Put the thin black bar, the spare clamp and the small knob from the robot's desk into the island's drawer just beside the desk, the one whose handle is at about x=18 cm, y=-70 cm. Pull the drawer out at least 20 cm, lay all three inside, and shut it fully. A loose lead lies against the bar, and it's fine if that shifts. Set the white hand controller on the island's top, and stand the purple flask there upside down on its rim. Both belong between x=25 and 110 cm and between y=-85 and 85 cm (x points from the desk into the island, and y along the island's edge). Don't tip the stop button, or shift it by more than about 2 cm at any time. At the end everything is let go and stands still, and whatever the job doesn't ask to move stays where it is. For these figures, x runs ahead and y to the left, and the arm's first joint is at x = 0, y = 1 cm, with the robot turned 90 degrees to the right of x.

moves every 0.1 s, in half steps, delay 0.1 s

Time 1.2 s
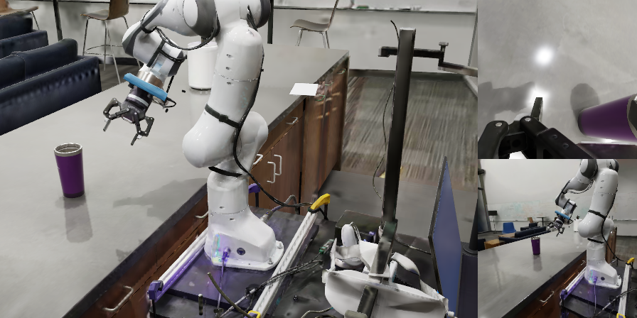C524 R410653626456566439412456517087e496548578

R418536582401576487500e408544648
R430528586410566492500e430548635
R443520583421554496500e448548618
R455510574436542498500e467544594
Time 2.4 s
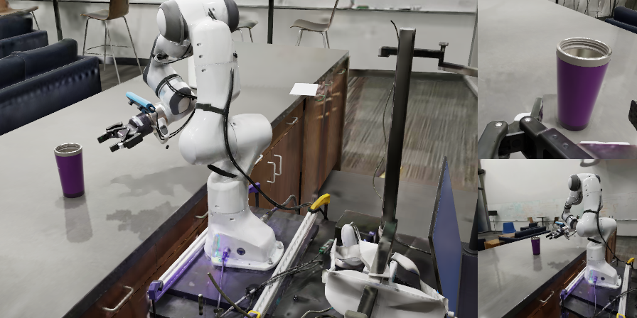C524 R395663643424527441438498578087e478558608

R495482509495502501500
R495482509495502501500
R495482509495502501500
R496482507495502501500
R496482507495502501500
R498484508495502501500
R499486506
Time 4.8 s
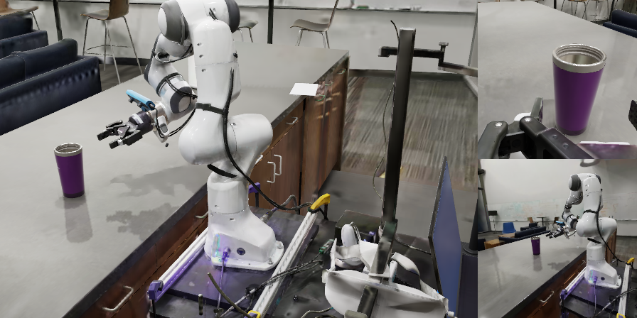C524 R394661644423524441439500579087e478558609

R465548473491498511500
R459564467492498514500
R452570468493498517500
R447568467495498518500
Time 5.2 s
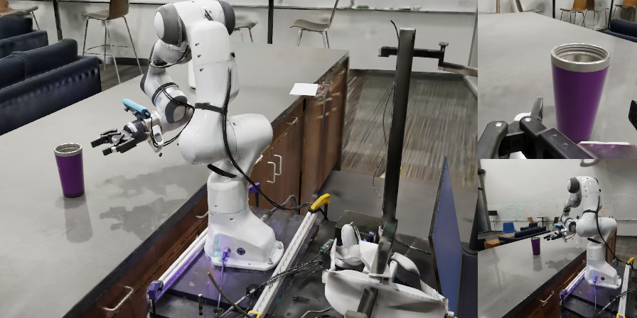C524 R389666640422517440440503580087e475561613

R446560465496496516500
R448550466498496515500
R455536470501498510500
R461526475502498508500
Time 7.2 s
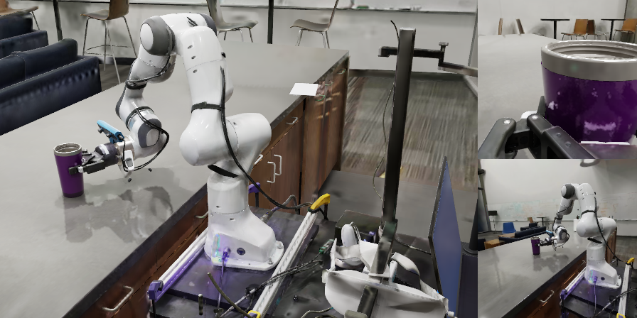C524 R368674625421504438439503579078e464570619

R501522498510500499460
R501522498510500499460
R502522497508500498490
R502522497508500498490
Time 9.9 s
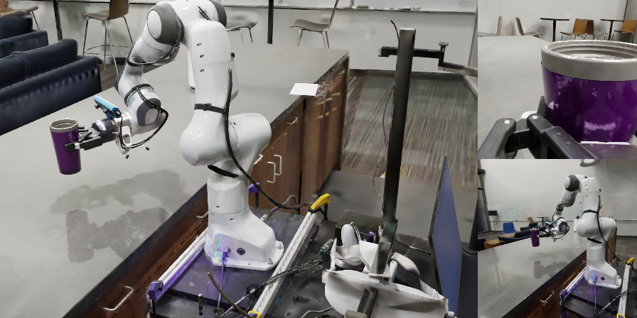C524 R367654626421507439439499579078e471559607

R505494496
hold
hold
hold
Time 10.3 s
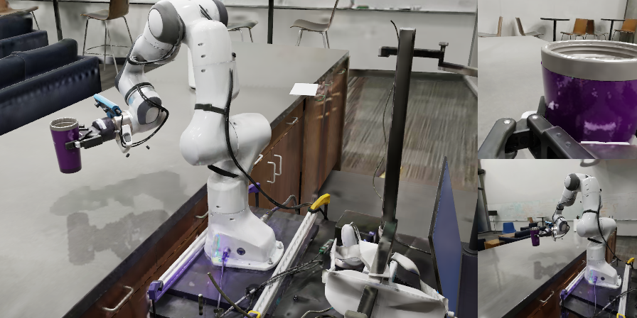C524 R368653625421507439439500579078e472558605

hold
R501502503e499500502
R502502508503502502490e499502502
R504502514507502504490e500502504
R506502522511504509490e503502506
R508504530517504514490e504504509
R511504541522506517490e505504515
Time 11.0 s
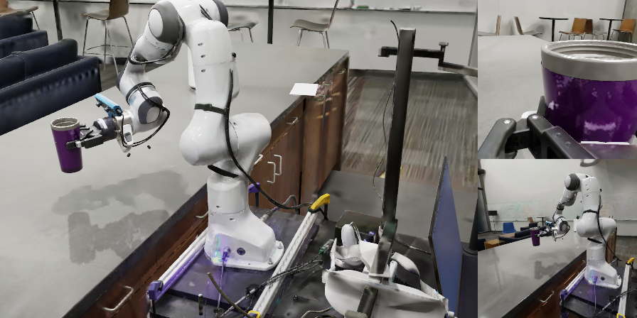C524 R369653626421507440439498580078e472558605

R514504552527508522490e508506518
R518504561532510525490e509508524
R519506567535510527490e510510527
R520506574539512529490e511512529
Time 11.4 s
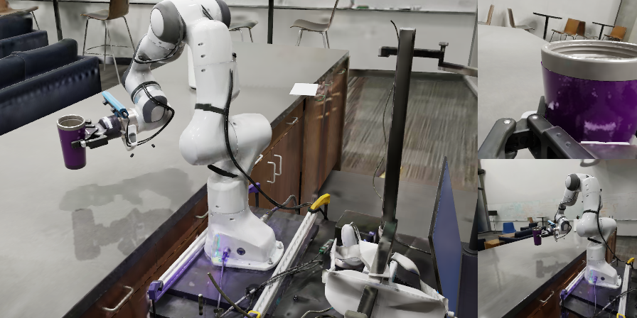C524 R371653632418507444443484581078e474558606

R522508577542512531490e511514534
R524510583546514533490e511516536
R527510589549514535490e511518541
R529512595554516535490e514520545
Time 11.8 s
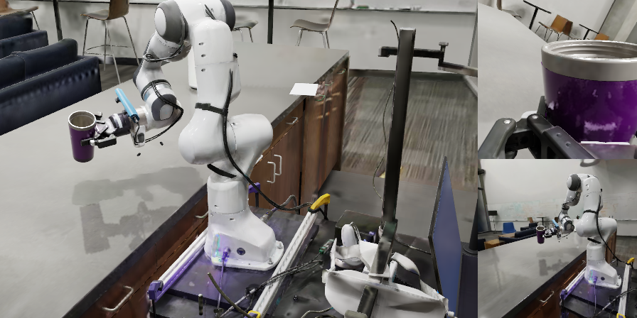C524 R376653642414507450452461578078e476558608

R533514600555516536490e514522547
R535514603560516537490e517524551
R540514606562516536490e519524552
R545512607565518535490e521526551
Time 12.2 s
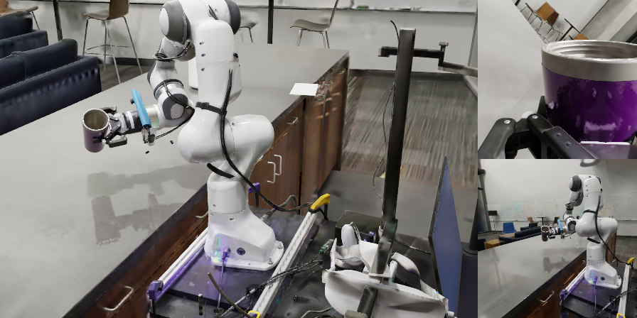C524 R383654655409507460465434567078e479559611

R549512607568518534490e526526552
R554510607571520534490e528526551
R558510607572520532490e531526550
R562510605574520531490e533528551
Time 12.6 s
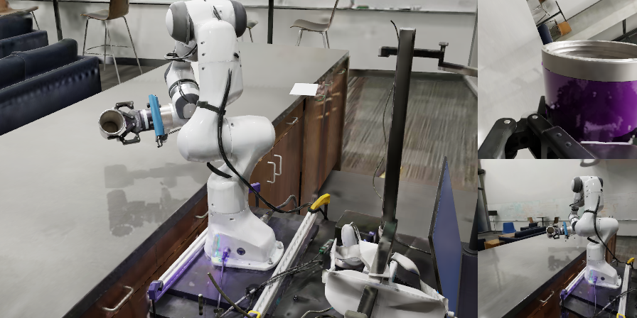C524 R393655670404506471481412544078e483560615

R566510602575520529490e536528550
R569510602579520527490e538530550
R572508599580520525490e541530549
R576508597579520522490e542530547
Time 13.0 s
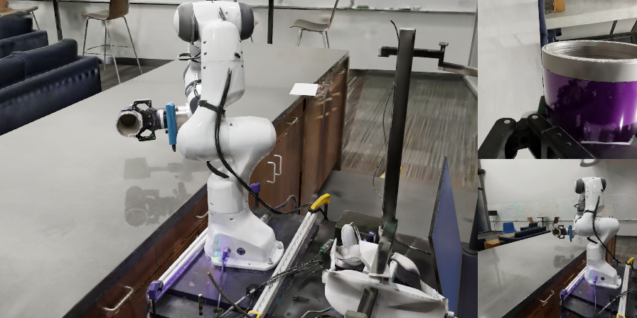C524 R405657683401505484493401510078e489562619

R580506594580520521490e546530545
R583506592581520519490e547530543
R585506588581520516490e550530542
R587506585580522514490e549530540
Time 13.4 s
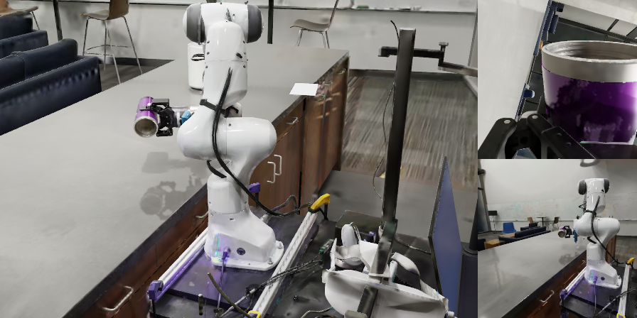C524 R418658696400504497497404473078e494563621

R588506580581522512490e551530536
R588504576580522509490e552530534
R588504571578520505490e553530533
R587504569576520504490e552530530
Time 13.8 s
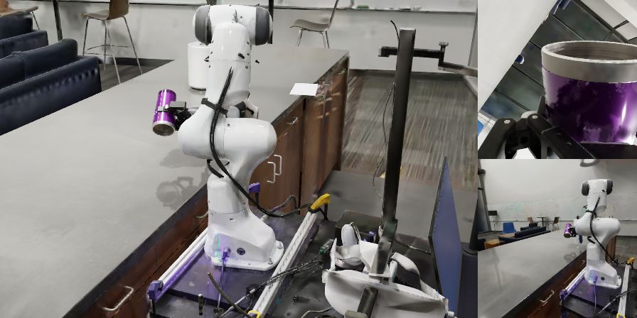C524 R433659706400502509493420440078e501565623

R588504564574520503490e552530530
R585504560571520501490e551530527
R582506554569518500490e550530526
R580504550565518498490e549530523
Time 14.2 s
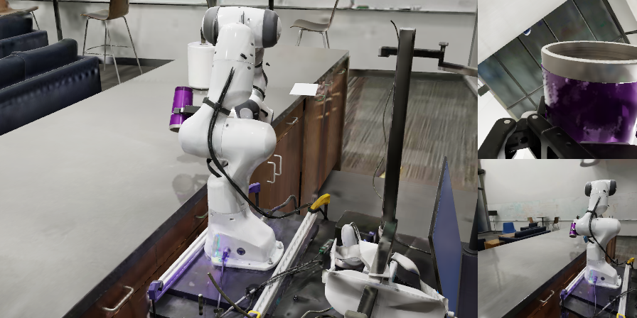C524 R448659714402501520483444419078e507566624

R574504547564518497490e547530522
R572504544559516497490e546528520
R567504541556516495490e545528519
R561502538553514496490e543528518
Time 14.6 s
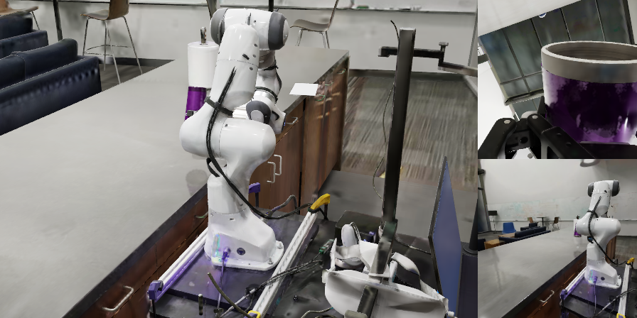C524 R460660719404499529473468409078e512568625

R555502534548512497490e538528517
R549502531543512497490e537526516
R541502528538510499490e534526517
R533502523535508499490e529524517
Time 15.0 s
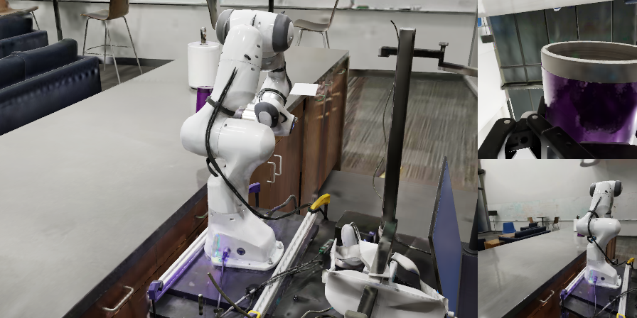C524 R469660722406498535466486407078e515569625

R525502521530506501490e527524518
R517502519524504502490e522524517
R509500517519502504490e521522516
R504500516516500504490
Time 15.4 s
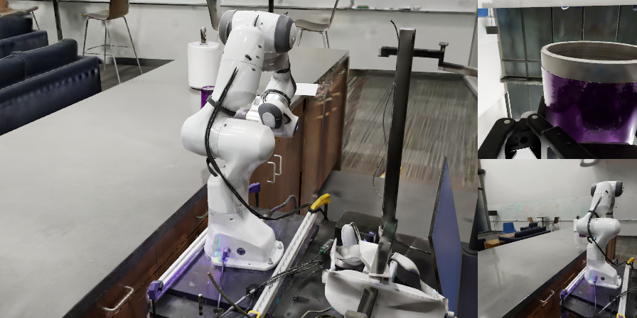C524 R472661723407498538463495407078e517569625

R503500515513500505490
R503500515513500505490
R502500513513500505490
R504502514513500505490
R504502514513500505490
R504502514513500505490
R504502514513500505490
R505500512513500505490
R503502511510500506490
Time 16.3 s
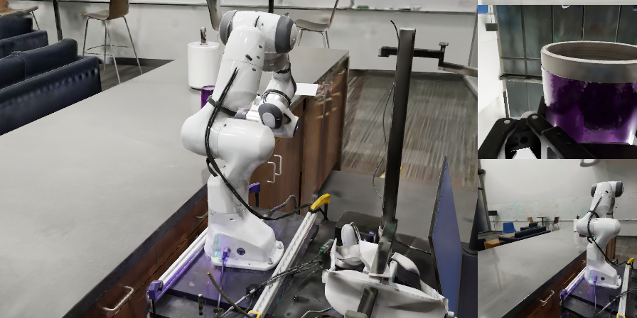C524 R472660724407496537463497407078e518570625

R502502508507500504490
R501500505
R500498504
R500498504
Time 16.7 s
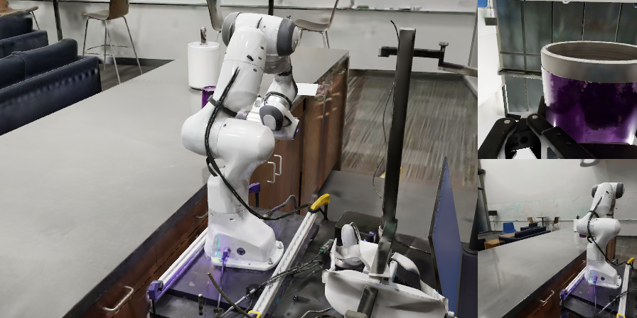C524 R473661725407494537463499407078e519571626

hold
hold
hold
hold
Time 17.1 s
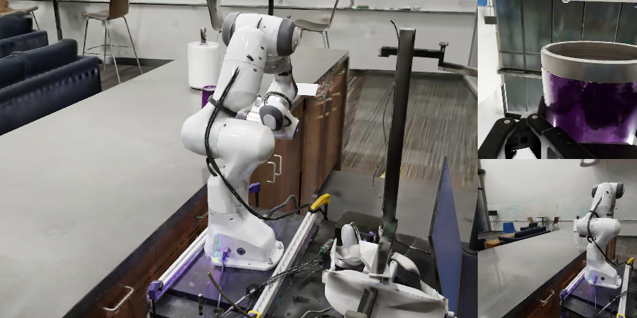C524 R473661725407494537463500407078e519572627

hold
hold
hold
hold
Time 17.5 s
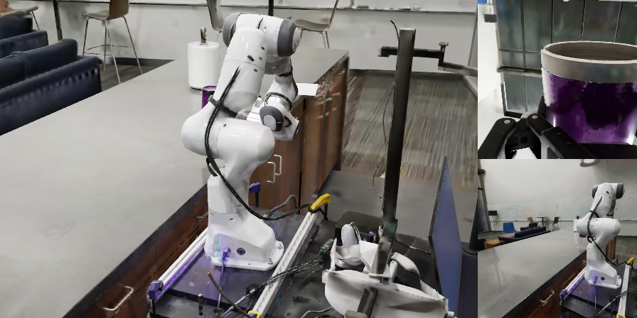C524 R473661725407493537463500407078e519572627

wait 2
R500528500
R501558498
R500562500
R500580500
R502590501
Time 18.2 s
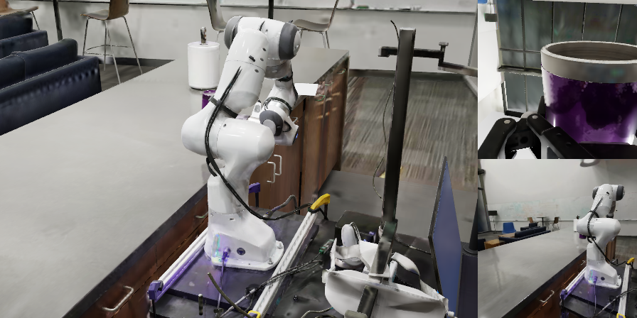C524 R472667725408493537462500407078e521575630

R502576504
R503562502
R503550502
R502538501
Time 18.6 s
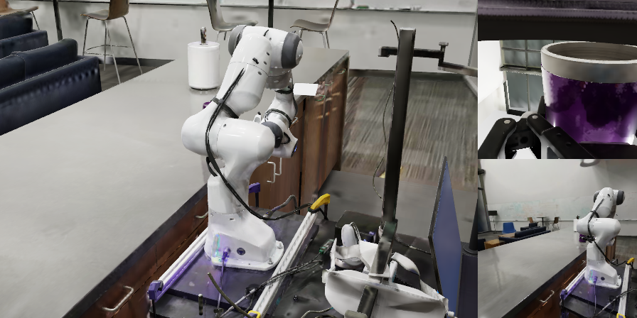C524 R472677725408492538461500408078e523582634

R501534498
R502526497
R500518496
R500512493498496496514
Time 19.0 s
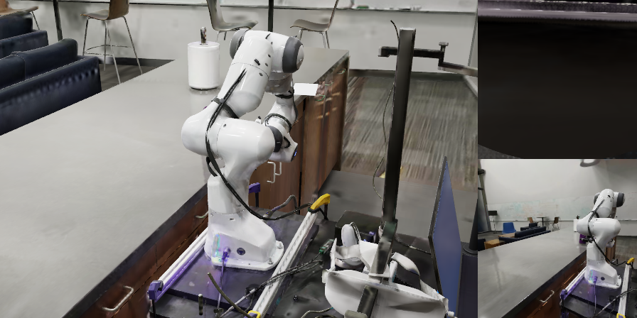C524 R473680726408491539461500408078e524585636

R500510493499496495509
R500508493499496495509
R500510493499496495505
R499512490
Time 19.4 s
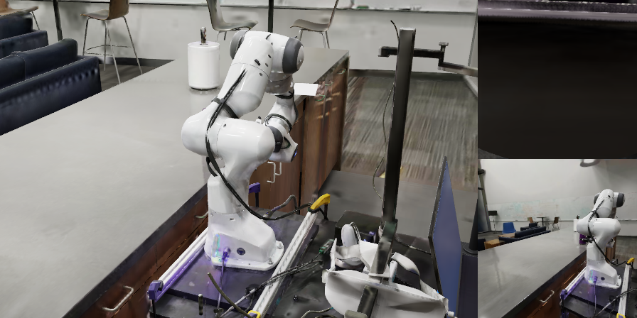C524 R473680726408491539461500408087e524586637

R498512487498496496500
R498512487498496496500
R498514487498496496500
R498514487496496495500
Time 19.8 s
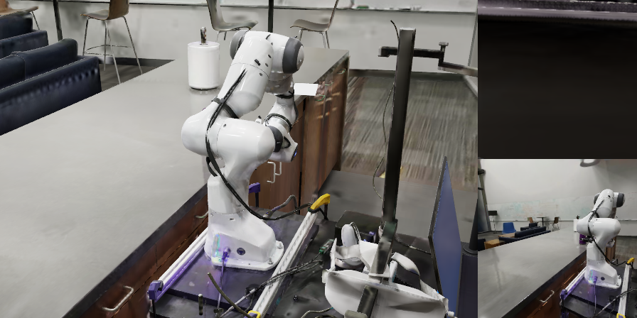C524 R473680727408491539461500408087e525586636

R498516487496496495500
R498516487496496495500
R516516479496496495500
R536516474496496495500
R555516465496496495500
R568514458496496495500
R578510453496496495460
R583506448496496495460
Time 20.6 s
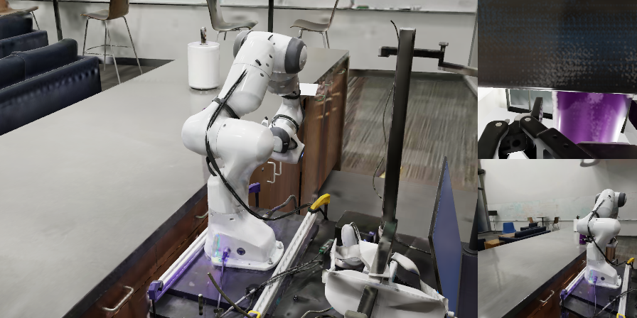C524 R480680724409490539461501408086e527586635

R581504447496496495460
R570458450494494494464
R560416456494494494473
R548376461493494492482
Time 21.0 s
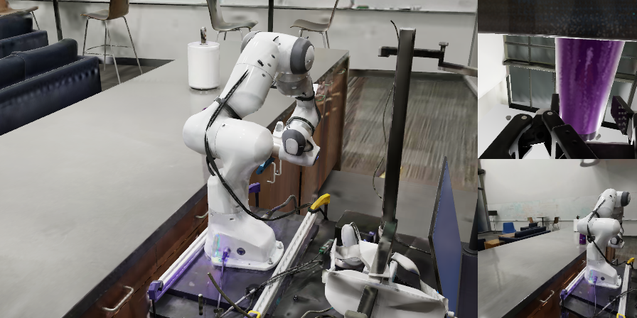C524 R493677719409488540460502408053e531584632

R542354459492494491492
R533358454489494491500
R528372451489496491500
R513422457488498493500
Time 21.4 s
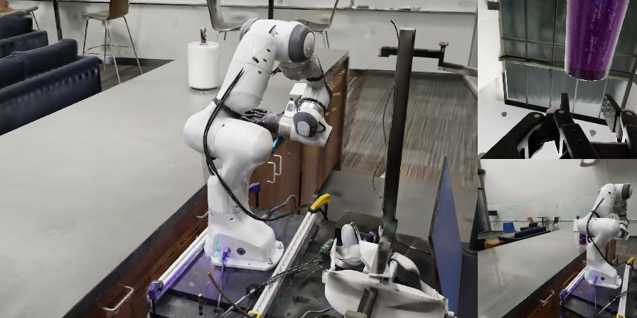C524 R502656718408488538461504408040e530574624

R501466462487498495500
R491498467487498495500
R489512471488498497500
R492516474488498497500
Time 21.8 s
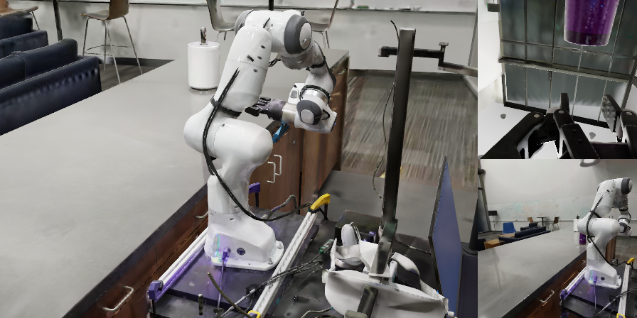C524 R504648716408490538461504408040e527568618

R494512478489498496500
R495510481491498495500
R497508482491498495500
R497508482491498495500
R497508482491498495500
R497508482491498495500
R497508482491498495500
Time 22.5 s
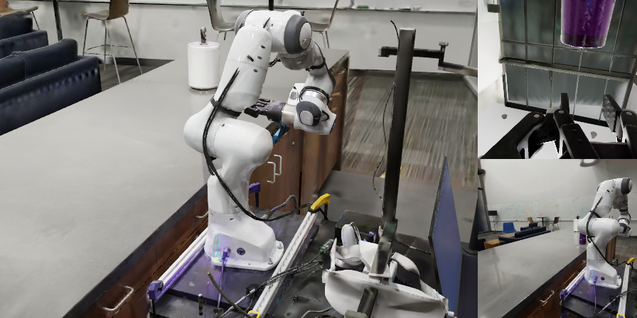C524 R503648715408490538461503408040e527568618

R496508484491498495500
R495504488493498496500
R496502495495500497500
R494502499
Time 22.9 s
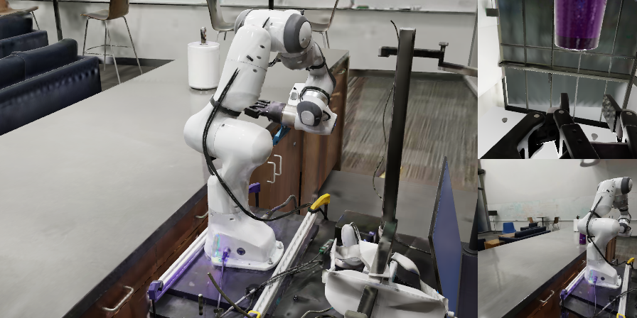C524 R503649713408491538462501407040e527567617

R496504500
R496504500
R497504501
R496504502
R496504502
R496504502
R496504502
R496504502
R496504502
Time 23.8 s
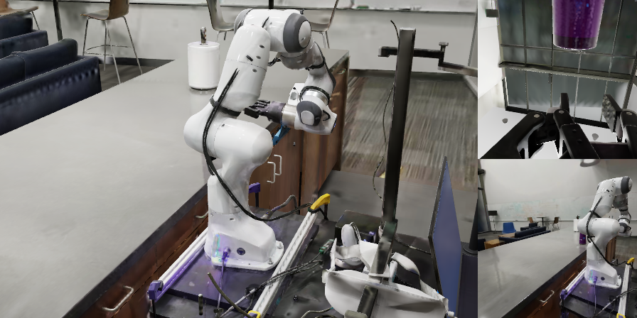C524 R503649713408491538462500407040e527567617

R497504501
hold
hold
R502502501498500499500e502502501
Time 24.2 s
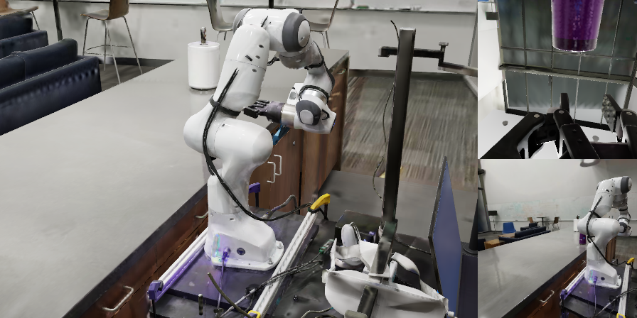C524 R502649713408493538462500407040e526567617

R504508505494498499500e502504504
R505516507487496499500e505508507
R506526513480494498500e509514512
R510536519473492498500e514520520
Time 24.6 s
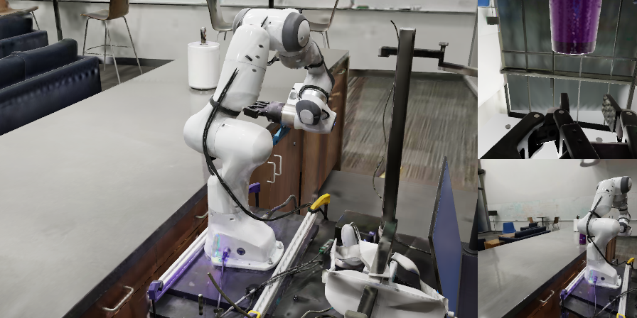C524 R503650713408495538463496407040e526567617

R515546527467492497500e517528526
R517556535460490498500e525538533
R520568541454490499500e530546540
R521576547450492499500e536556546
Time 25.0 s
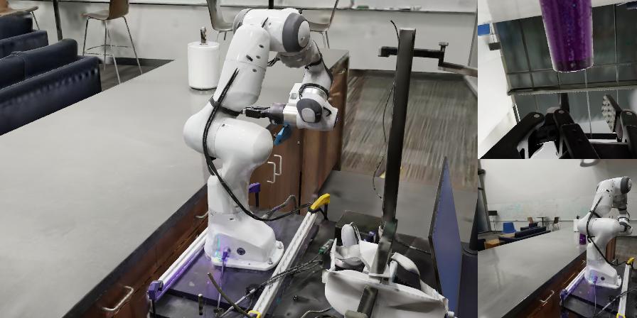C524 R504656714407504536464479409040e526568618

R527584550447494500500e539562548
R532588553443496499500e541566549
R537588556441498498500e543572550
R544590560439500497500e544576548
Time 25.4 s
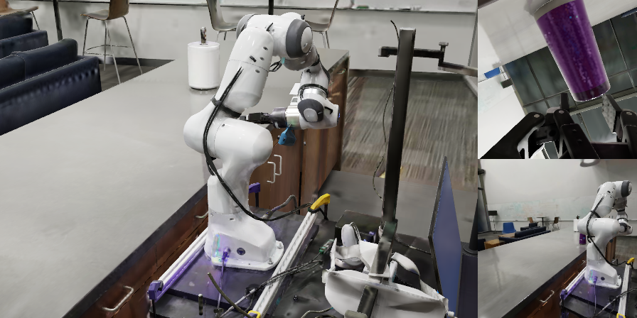C524 R507667718407517531464455418040e529572622

R547590564439504497500e545578546
R552590567439510497500e546582545
R553590568439514497500e547584543
R556590567439516497500e546586540
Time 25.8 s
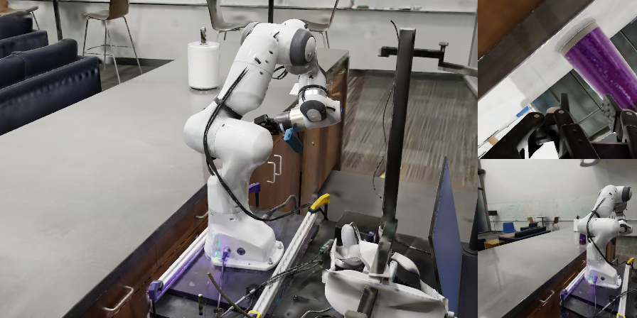C524 R514680725409532527458433439040e532579627

R558586568442520497500e545588538
R559584571446524497500e542588536
R561580570448526498500e541588533
R560576569453528498500e539588529
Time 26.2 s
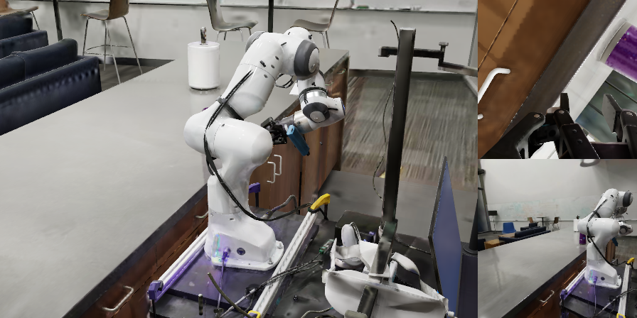C524 R522691732415545525448421468040e535587631

R559572566456530500500e537588528
R558568563461530500500e534584524
R556562560465530501500e532582521
R550558557469528501500e531578518
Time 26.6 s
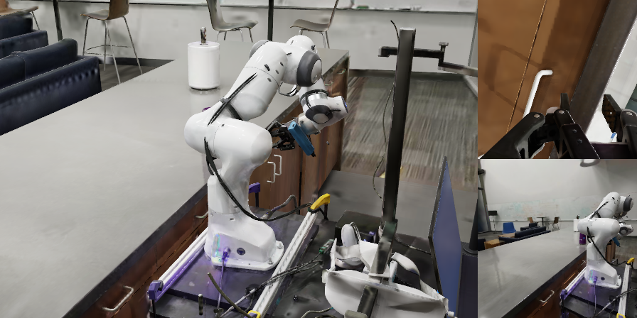C524 R531700740421556526442419496040e538594635

R546552552473528503500e528574516
R540546546477526503500e525568512
R535540539482522503500e524562511
R528534532485516505500e520556509
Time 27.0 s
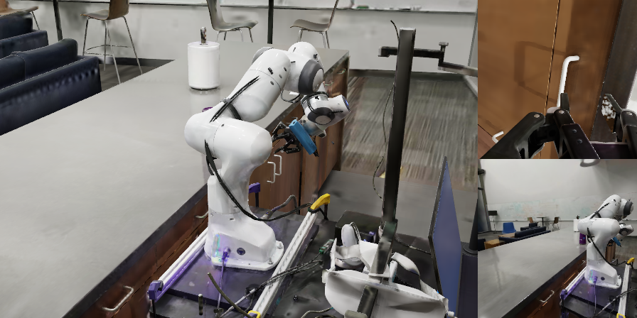C524 R537705745427562528440422516040e540600636

R518528524492512507500e519550506
R510522519496506507500e518542505
R505520515499504506500
R503518511499502506500
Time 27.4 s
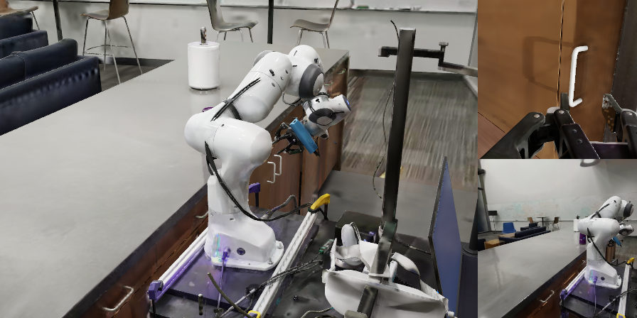C524 R540707748428564529441423523040e540603637

R501518510500502507500
R499518509500502507500
R499518509500502507500
R499518509500500507500
R499516509500500507500
R500516507500500507500
